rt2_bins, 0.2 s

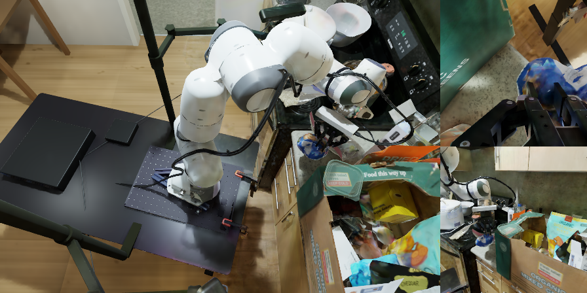R 424 207 644, -14 -37 -92, -85 53 -8, 23. Camera 161 -354 1513, -12 47 -88, 97 24 0

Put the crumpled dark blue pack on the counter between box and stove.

0 128 128 107 128 128 128 254
